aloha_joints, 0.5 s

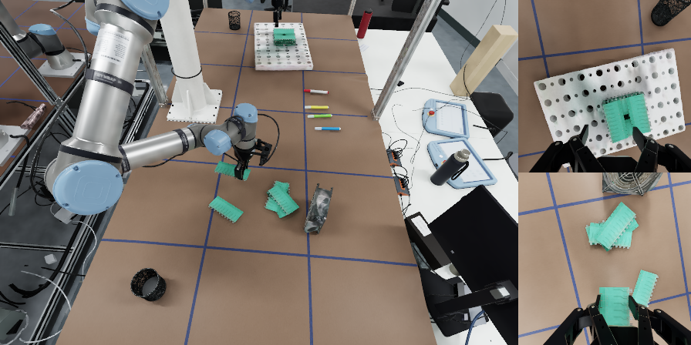R joints 43 -106 120 -75 119 66, 320 -520 116, -6 -6 -100, -23 -97 7, 60. L joints -61 -79 -115 -106 -122 -213, 429 597 180, 11 6 -99, 18 98 7, 87. Camera 419 -1140 1004, -3 57 -82, 100 7 1
[-1.063, -1.376, -2.012, -1.854, -2.138, -3.718, 1.00, 0.748, -1.842, 2.102, -1.307, 2.076, 1.152, 0.68]

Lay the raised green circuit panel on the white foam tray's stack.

[-1.009, -1.539, -2.221, -1.538, -2.123, -3.472, 1.00, 0.790, -1.628, 2.268, -1.645, 2.129, 1.447, 0.30]
